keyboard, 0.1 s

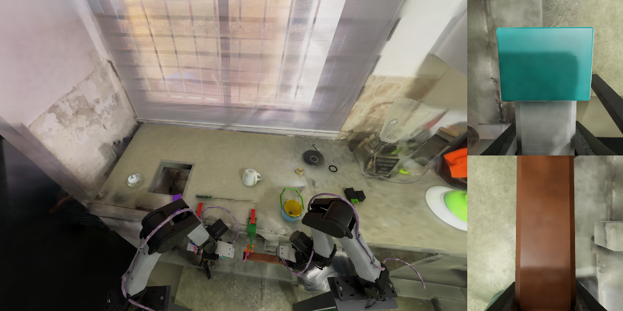R 240 1017 221, -42 91 4, 14 2 99, 30. L -84 1003 260, 17 98 3, -16 6 -99, 30. Camera 875, 0 77 64, 100 0 0

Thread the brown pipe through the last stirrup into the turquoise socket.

R> x11 L> x11
